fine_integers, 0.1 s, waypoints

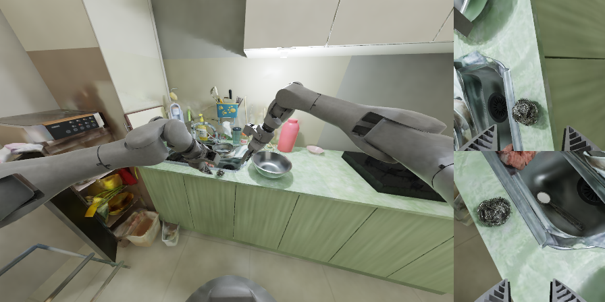R 647 -82 148, 28 31 -91, 73 -68 0, 34. L 561 93 168, 56 -27 -79, -71 34 -62, 55. Base. Camera 43 27 554, 87 -1 -49, -1 -100 0
64744,-8161,14848,-26659,-11574,-5870,3412,56051,9338,16775,-14215,22704,-7870,5479,0,0,0

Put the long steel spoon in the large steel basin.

64724,-8161,14845,-26632,-11600,-5792,3508,56053,9349,16755,-14303,22676,-7811,5422,1628,989,-77
